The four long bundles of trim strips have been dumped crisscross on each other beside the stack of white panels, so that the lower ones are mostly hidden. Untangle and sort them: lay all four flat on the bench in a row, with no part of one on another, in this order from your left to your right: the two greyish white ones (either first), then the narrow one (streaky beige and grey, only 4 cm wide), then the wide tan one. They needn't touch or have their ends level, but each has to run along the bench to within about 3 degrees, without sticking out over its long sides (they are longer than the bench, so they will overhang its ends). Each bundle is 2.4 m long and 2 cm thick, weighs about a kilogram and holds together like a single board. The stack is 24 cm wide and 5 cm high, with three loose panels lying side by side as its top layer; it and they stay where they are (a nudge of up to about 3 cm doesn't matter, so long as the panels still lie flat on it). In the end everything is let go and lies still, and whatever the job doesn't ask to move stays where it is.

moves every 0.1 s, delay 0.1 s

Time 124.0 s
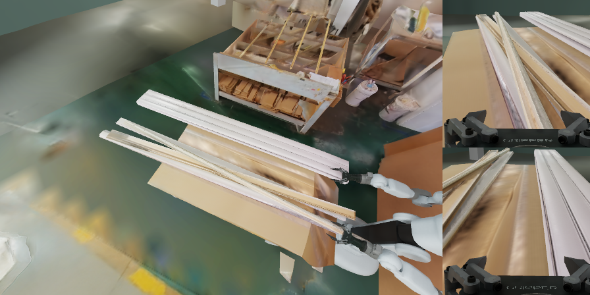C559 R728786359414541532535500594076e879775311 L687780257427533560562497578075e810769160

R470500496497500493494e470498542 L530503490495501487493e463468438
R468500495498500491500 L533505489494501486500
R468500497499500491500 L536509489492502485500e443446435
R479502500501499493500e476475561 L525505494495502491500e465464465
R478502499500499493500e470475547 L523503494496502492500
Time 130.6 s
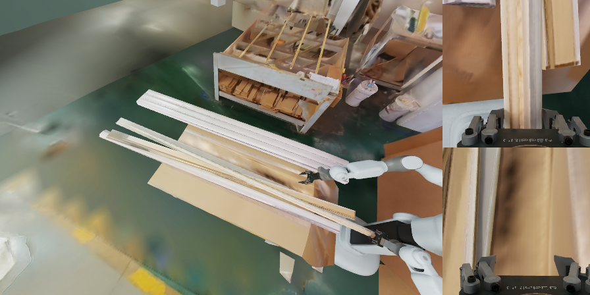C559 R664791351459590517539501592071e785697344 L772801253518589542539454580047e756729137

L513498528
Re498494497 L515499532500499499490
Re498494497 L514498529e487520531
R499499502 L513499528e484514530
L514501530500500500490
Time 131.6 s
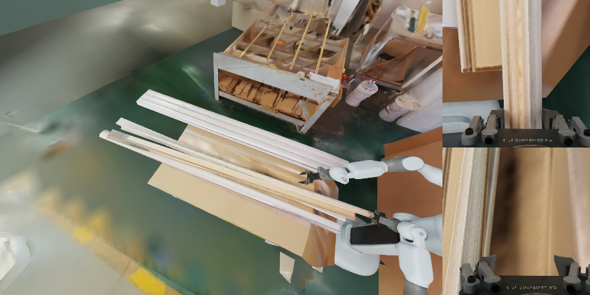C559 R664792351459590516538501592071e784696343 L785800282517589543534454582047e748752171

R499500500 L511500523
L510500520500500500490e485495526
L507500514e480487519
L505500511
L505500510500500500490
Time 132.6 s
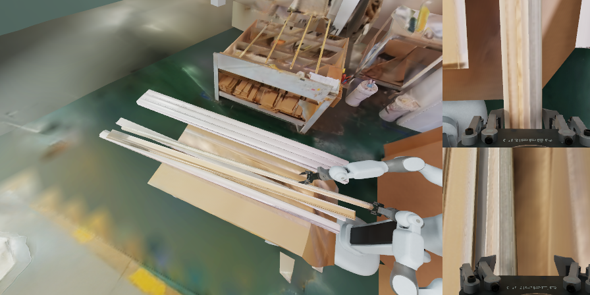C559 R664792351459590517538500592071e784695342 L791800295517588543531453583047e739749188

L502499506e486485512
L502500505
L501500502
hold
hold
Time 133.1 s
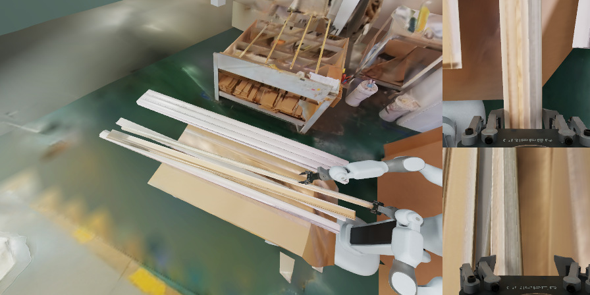C559 R664792351459590516538501592071e784695343 L792800297517589543531454583047e736746191

hold
R503504495
R506507489500498500500
R509514486
R510518488501498500500 Le490487503
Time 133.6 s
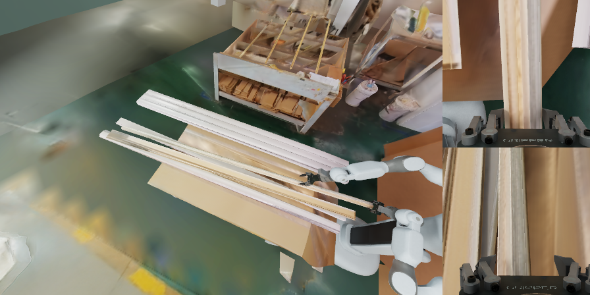C559 R665794347458589516537501593071e784695343 L792800297517589543532454583047e736745191

R508522493 Le489485503
R505523499 L499501499
R501517502
R500512502
R500506502500501500460 Le493491502
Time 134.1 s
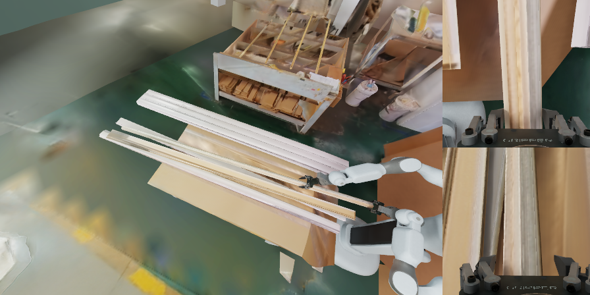C559 R667803344458589515535500594071e784699343 L792800297517588543532453582047e734742192

R501502503500500500460 Le494491502
R500500503500500500460
R500500503500501500460
R501500503500501500460
R501500503500501500460
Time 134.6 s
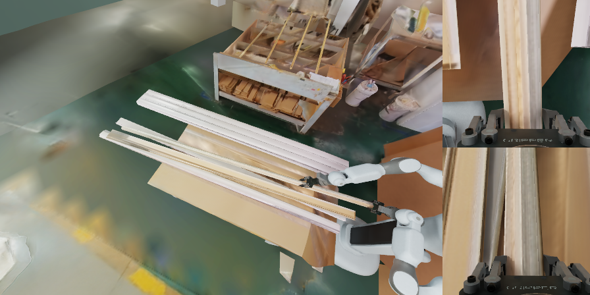C559 R667804344458590515535501594042e784699343 L792800297517588543532453582047e732741192

R500500503
R500499503
R500497503 L499500499500499501490
R500496503
R500493502501500501490 L499500498e495493500
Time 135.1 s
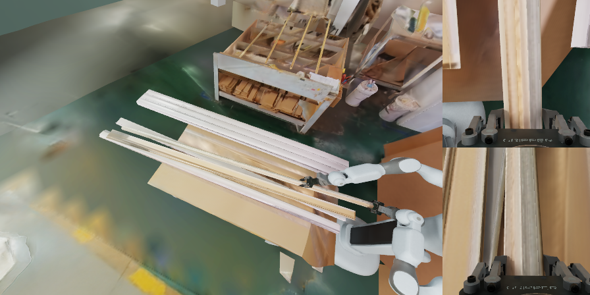C559 R667803344458590515536501593042e784699343 L792800297516588544532453582047e732740193

R500491502e504499507 L498501498e495492500
R498490502e504499506 L497502497
R497489499 L496504496499499502490
R496487497500499502490 L496505496
R495485497 L495505496
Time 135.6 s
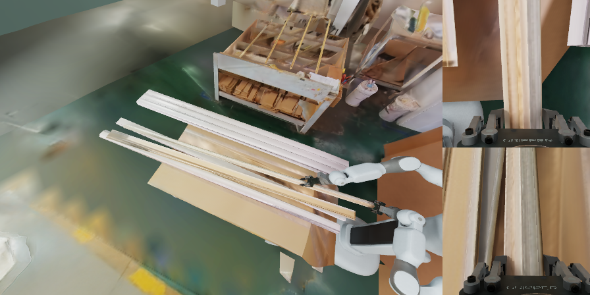C559 R669802345459590516536500593042e786699345 L794799297517588545533452582047e731738193

R493483498500499503490 L493505496499499502490
R492481497500499503490 L492506496499499503490
R492482497500500503490 L492506496499498503490e496493498
R492483496500500503490 L493506496e495492499
R493486495 L494505496
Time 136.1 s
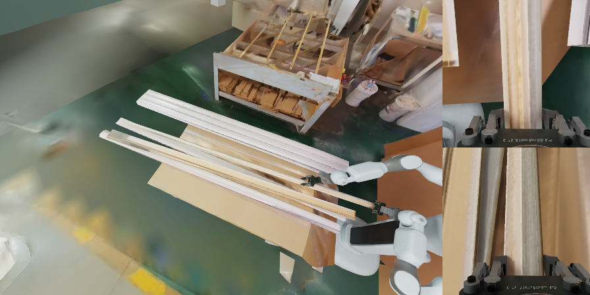C559 R669800346458589517536499593042e787697347 L793799296515588545534452581047e730737193

R492487495 L494505497
R492487496 L494505497
R492487496 L494505497
R492488495 L494505497
R492488495 L494506497
R492488496 L494506497
R492488496 L494505497
R492488496 L494505497
R492488496 L494506497
R493488497 L494506497
R493488497 L494505497
R494488500 L494505498499500501490
R495488502500500502490 L494505498
R495488504500501502490 L494506498
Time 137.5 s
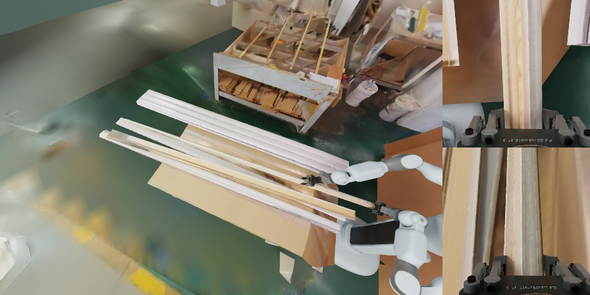C559 R670799347458589517537500593042e787697348 L793799296516588545535452581047e730736193

R495488505 L494506498499500501490
R496488505500501503490 L494506498
R496488505 L494506498498500501490
R496490504500501502490 L494506498498500501490
R495491504 L494507498498500501490
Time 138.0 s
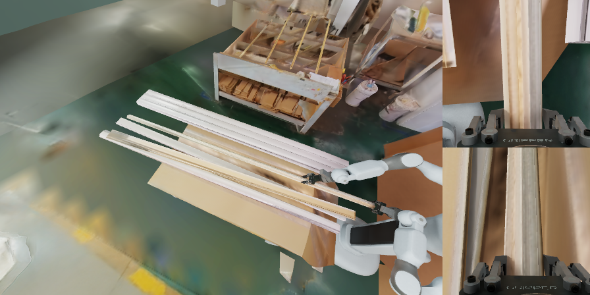C559 R672799351458589519540500592042e789697349 L794799297517588545536452580047e729736193

R494496502 L494509498
R494500501499500501490 L494510498
R495505500 L494511497
R495507499 L495512497498500500490
R494507497 L495513497
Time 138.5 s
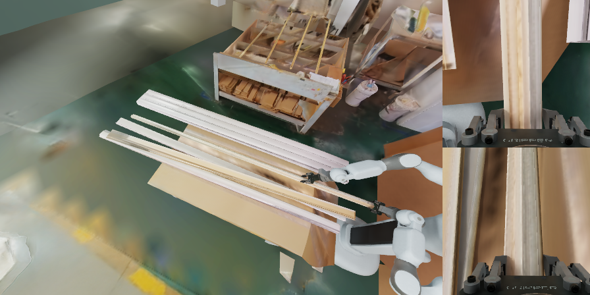C559 R672804353459589518541500591042e788699349 L793801297518588545537452580047e730736193

R493507496 L495513497
R493507495500499500490 L495512497
R493507496 L495512497
R493506497 L495511498499499500490
R496508497 L498509498
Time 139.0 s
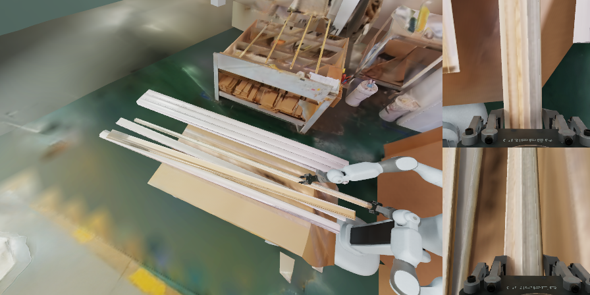C559 R671809352459589518541500591042e787703346 L792805297518588544537453580047e730737193

R498507497 L500506499
R499506497 L502504501499500499490
R499504498500499500520 L503502502500501498490
R500502497500499499520 L503500503e505507498
R500497497500499499517 L502502503e506509497
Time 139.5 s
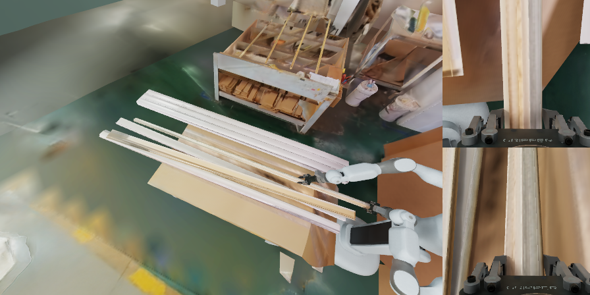C559 R670811353458589518541500591055e786704345 L792807297519588543536453581047e731738192

R500492496500499500505e503499504 L500506502
R499482496e504494508 L497513503501500501490
R500477495 L493519504
R499474494 L493521502501500502490
R500478495 L493519502
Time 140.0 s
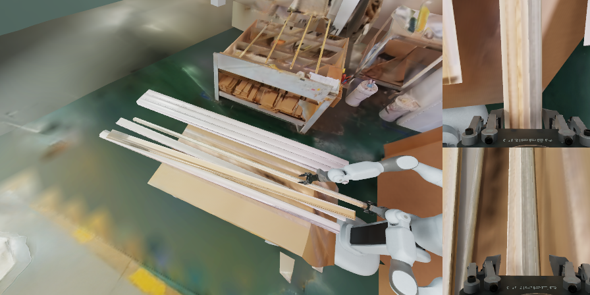C559 R670802353458589519541500591060e788702348 L790814299518588544537452580047e733741191

R500484495 L495515501
R500490495 L496513502
R500493495 L497511501500500501490
R501495496 L499510501
R501496496 L499508501e505507499
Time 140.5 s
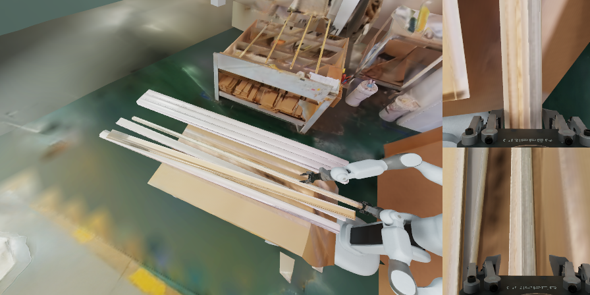C559 R670797353458589518541500591060e789698349 L788820299518588544538453580047e734743191

R500496496 L499507501e505507498
R500498495 L499507501
R500499496 L499507502
R500500496 L499505501
R500500496 L500503500
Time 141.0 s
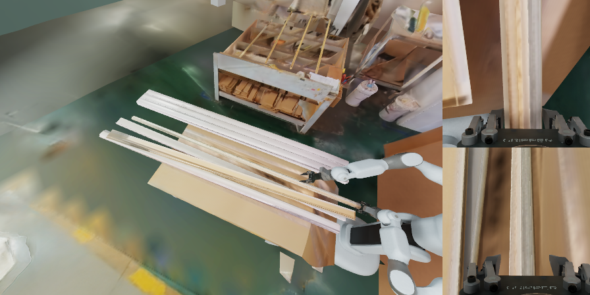C559 R670796353458589518541500591060e789697350 L788823299518588544538453579047e735744190

R500500496
R500500497
R500500497
hold
hold
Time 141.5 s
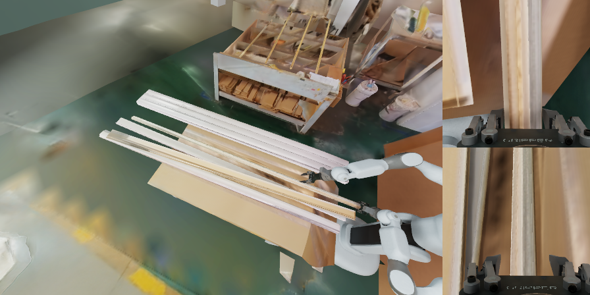C559 R670796352458589518540500592060e789697350 L788824299517588544538453579047e735745190

hold
L500500500500499501516
L500500500500500501516
L501500499500500500514
L500500499500500500505
hold
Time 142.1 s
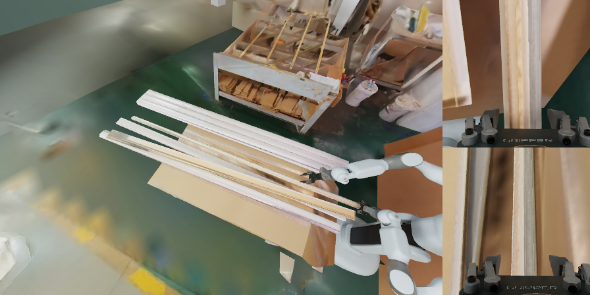C559 R670796352458589518540500592060e789697349 L788824300517588545538453579062e735744190

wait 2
R498501502500499501500 L498492496
R495501504500498502500 L497483492
R493502508501497502500 L494472491
R492504512502496503500 L494467489
R494504510501497503500 L495474492
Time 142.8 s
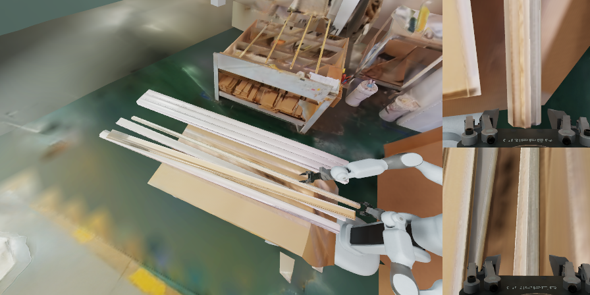C559 R667795353454587516534501594060e789697349 L786814295517588544538453580062e733741186

R493504510501497503540 L490477490499500500500
R491503514502496504540 L484476484497499500500
R494503512502498503531 L485482491e499494487
R497503508501499502512 L484492489498499500500e502497487
R496502507500498502500 L478497481495498499500
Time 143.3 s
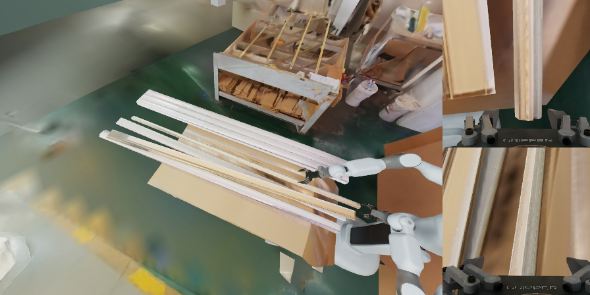C559 R663796355448585514528501596101e789699349 L780806288517590541537456582062e731735180

R497502507 L476498485495497500500
R499502507 L479498489496498500538
R500502503 L482500488496498500538
R501502502 L481500490497498500527
R501502503 L486500492497499500509
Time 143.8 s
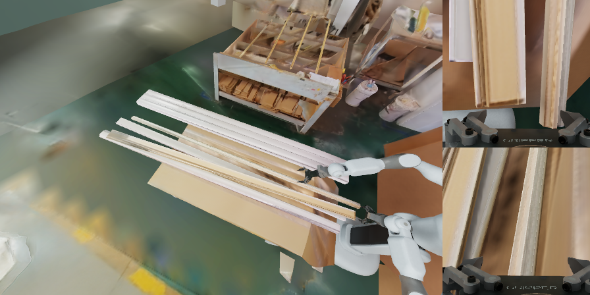C559 R662796357447584513527502596101e789699349 L771805281517592534533462586099e731732175

R501502503 L486500493
R500501502 L492499497499499500500
R500500502 L493499497
L493499497499499500500
Re498495498 L492500496
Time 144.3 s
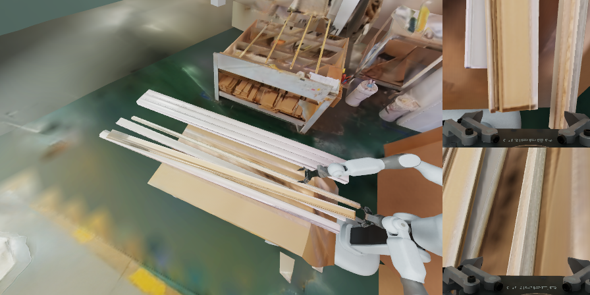C559 R663797357448584514527501596101e789699349 L767805278516593532532464588100e730730173

Re498495498 L492500497498499500500
R499498500 L492500496
R499499499 L494499499
L496499499
L498499501
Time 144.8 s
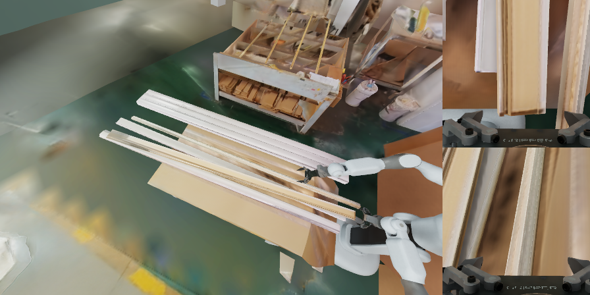C559 R663797357448584514527501596101e788698349 L765805276516594530531466589100e730729172

L498499501
L498499501
L498499501
hold
hold
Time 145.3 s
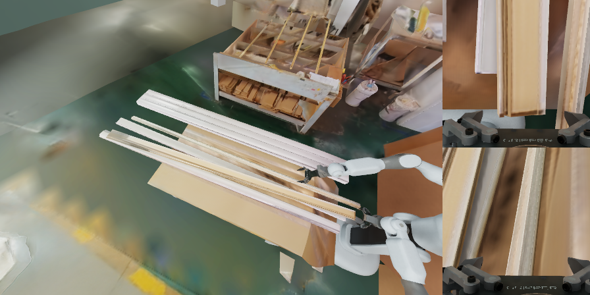C559 R663797357448584514527501596101e788698349 L764805276516594530531466589100e730729173

hold
L498505503
L496510505
L497520507
L499528508
L503530507
L505530505
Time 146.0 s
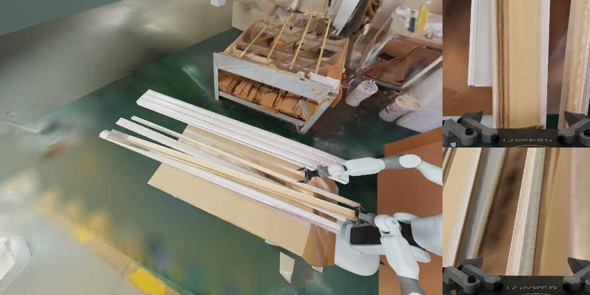C559 R663797357448584514527501596101e788698349 L763814281515594531531466589100e731733175

L506523503e508516506
L505517502e507514504
L502508502500499500460
L501503500500499500460
L501501500500500500460
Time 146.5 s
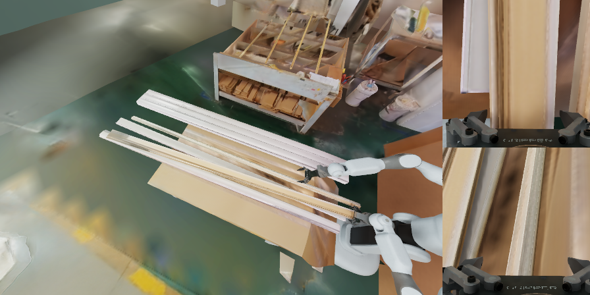C559 R663797357448584514527501596101e788698349 L764821282515594530531466589073e733737178

L501500500500500500460
L501500500500500500460
L501500500500500500460
L501497500
L501493500
L504485503
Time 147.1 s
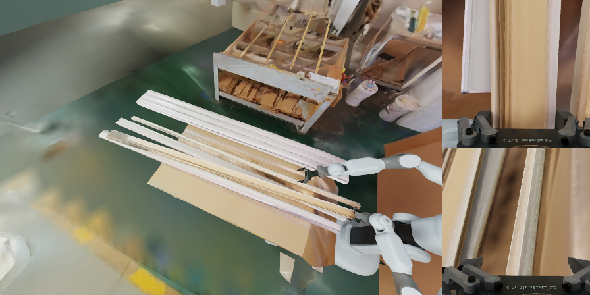C559 R663797357448584514527501596101e788698349 L764820282515594530531467589073e733738179

L507479506
L516477514
R500501500 L524477518500499499490
L530482522
L531488523
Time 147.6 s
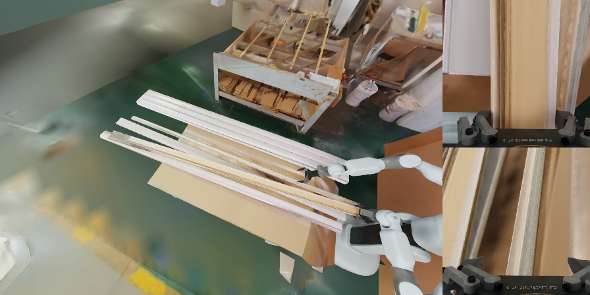C559 R663797357447584514527501596101e788698349 L772811288515594530529467590073e732739186

L525492518501500500490
L525496517
R500502500 L529498520500500499490
L528499518
R500501500501500500500 L526500517500500499490
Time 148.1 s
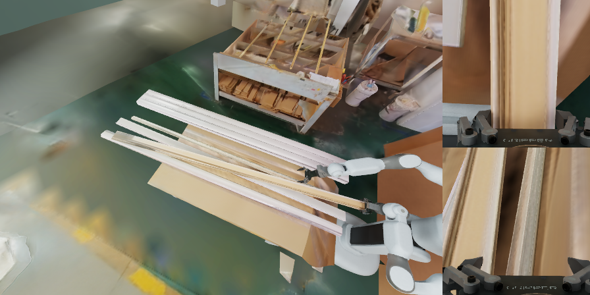C559 R663797357448584514527501596101e788698349 L785809298515594531527466590073e734743200

R500500500 L527500519500499500490e502500532
L527500516e500497530
R500501499 L523499517499499499490
L522499518
L522499516
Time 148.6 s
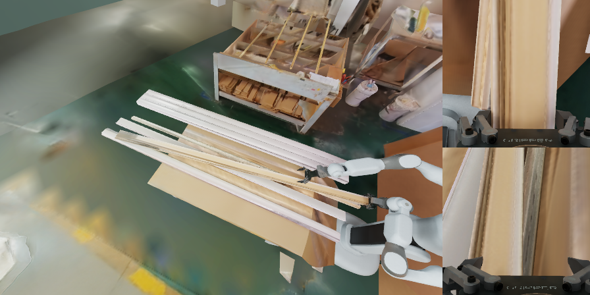C559 R662797357447584514527501596101e788698348 L798809308515594531525466591073e736744213

L513501508
L512501507e499493514
L512500507500500500490e498492515
L512498508
R500501500 L510499506
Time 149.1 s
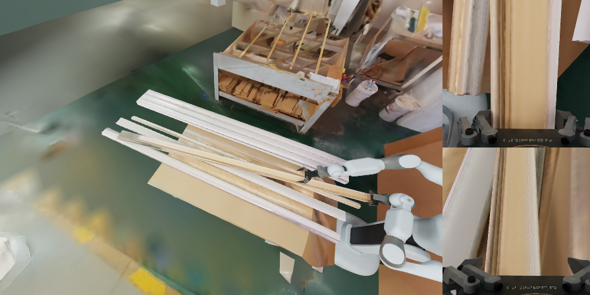C559 R663797357447584514527501596101e788698348 L803809312515594530525467591073e738744221

L508499505
L507499504
L507499504500500500490
L508499504e500495509
L508500503e499495508
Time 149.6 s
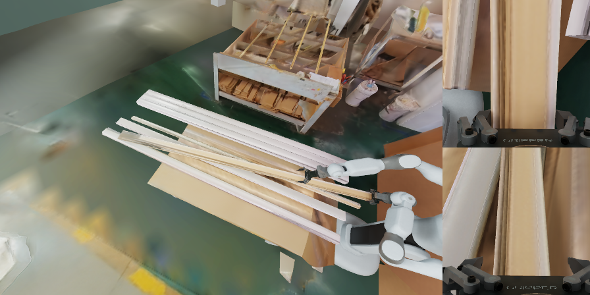C559 R663798357448584514527501596101e788699348 L807809314514594531524467591073e739744225

L504499502
L503499501
L502498501
L502498501
L502498501
L502498501
L502499500
L502499500
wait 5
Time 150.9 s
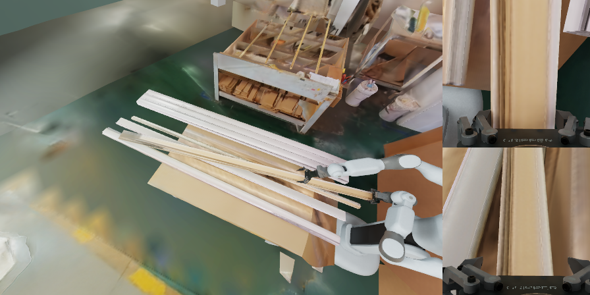C559 R663798357447584514527500596101e788699348 L808809315514594531524467591073e739743227

hold
hold
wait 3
R500504498
R500507497
R500515496
